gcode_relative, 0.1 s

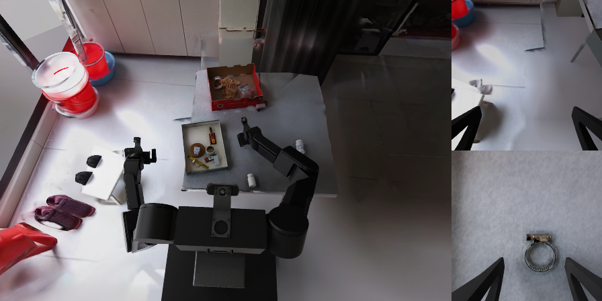R 557 -108 27, 31 11 -94, 36 -93 1, 64. L 432 408 100, 78 3 -62, 2 -100 -3, 99. Camera -160 -11 1255, 47 1 -88, 4 -100 1

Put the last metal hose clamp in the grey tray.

T1 G91 G1 X0.2 Y0.3 Z-2.6 A0.0 B0.0 C0.0 S64.5
